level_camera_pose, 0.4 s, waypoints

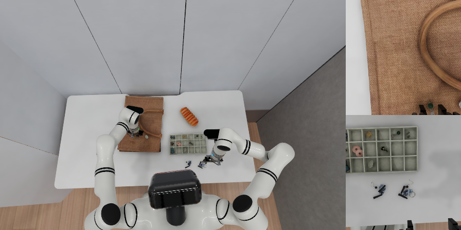R 208 1122 153, 1 99 -11, 100 0 4, 59. L -223 1244 334, -9 100 0, 98 9 -16, 24. Camera 1303, 0 94 35, 100 0 0
R552781288501599489600500504059 L444811333491600500598509484024

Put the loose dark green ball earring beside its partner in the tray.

L445816334491600500598509484023
